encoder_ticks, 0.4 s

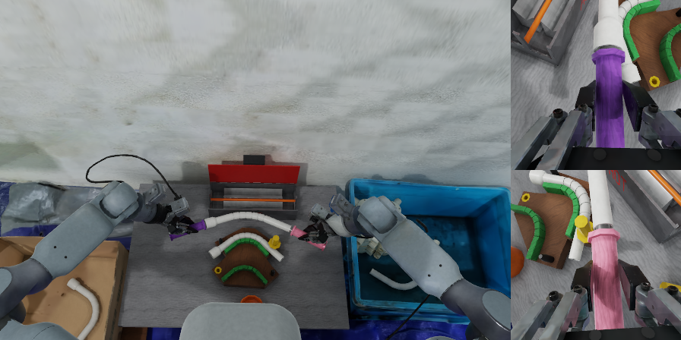R joints -4 27 -47 93 47 -37 -43, 468 -182 298, 12 55 -83, 87 -46 -17, 26. L joints 0 -32 51 -88 -45 32 48, 486 155 299, 8 -58 -81, -92 -36 17, 26. Camera -16 -6 1555, 49 -2 -87, 0 -100 2
2000,2359,1518,3111,2582,1630,1558,26,2053,1686,2624,1052,1541,2412,2599,26

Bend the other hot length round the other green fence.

1839,2217,1569,3405,2822,1593,1941,0,2181,1846,2583,776,1383,2463,2323,0
